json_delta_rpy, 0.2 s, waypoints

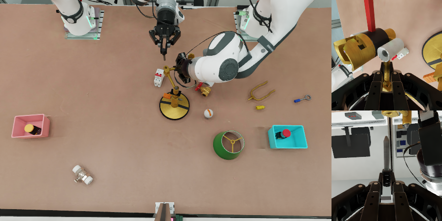R 377 -12 326, 100 -4 -6, 5 100 6, 16. L 383 45 201, -48 -42 -77, 77 23 -60, 13. Camera 889 6 1027, -34 -1 -94, -1 100 0

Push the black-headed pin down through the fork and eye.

{"right": {"position": {"x": 5.9, "y": 14.9, "z": -14.6}, "rotation": {"roll": -3.1, "pitch": -4.0, "yaw": 1.2}, "grip": 0.00}, "left": {"rotation": {"roll": -0.1, "pitch": 0.0, "yaw": 0.0}, "grip": 0.00}}
